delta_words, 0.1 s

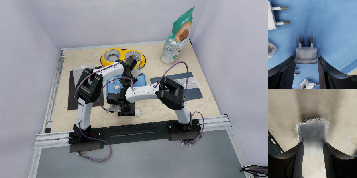R -20 869 309, 1 100 0, -2 0 100, 34. L -69 865 500, 16 98 11, 61 -1 -79, 38. Camera 889, -2 87 49, 100 2 0

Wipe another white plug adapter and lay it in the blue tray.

R left 1 up 1 tipaway 0 open 32 L open 17
